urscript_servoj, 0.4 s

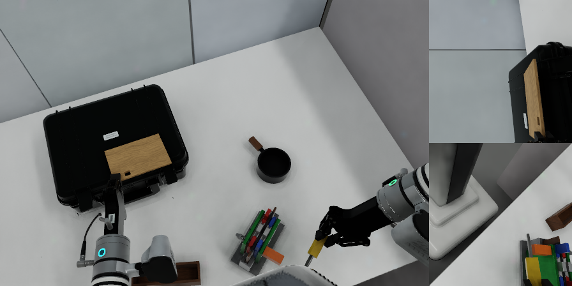R joints 30 45 -177 -95 -9 -26 -7, 195 -241 152, 7 52 -85, 69 59 42, 15. L joints -16 -114 157 65 86 -51 -43, 431 86 160, 95 -21 -22, -22 4 -97, 5. Camera 90 12 841, 45 -17 -88, -35 -94 0
servoj([0.5313, 0.7881, -3.0969, -1.6632, -0.1576, -0.4459, -0.1215]) # right
rq_move(193) # right
servoj([-0.2816, -1.9883, 2.7484, 1.1323, 1.5082, -0.8940, -0.7555]) # left
rq_move(236) # left

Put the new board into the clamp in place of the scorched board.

servoj([0.5992, 1.0847, -3.0971, -1.3209, -0.4377, -0.6145, 0.5520]) # right
rq_move(255) # right
servoj([-0.2816, -1.9880, 2.7479, 1.1323, 1.5082, -0.8930, -0.7560]) # left
rq_move(255) # left
